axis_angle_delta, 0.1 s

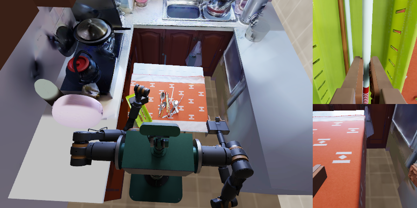R 358 -424 88, 94 1 -34, 1 -100 -2, 72. L 434 157 68, 1 0 -100, 45 -89 1, 4. Camera -177 9 1243, 48 1 -88, 4 -100 1

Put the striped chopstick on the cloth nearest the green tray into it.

right position: -0.1 -0.1 -0.2; rotation: -0.87 -0.47 -0.11 0.1
left position: -0.4 0.1 -4.8; rotation: 0.16 0.96 -0.23 0.8; gripper: 0.0
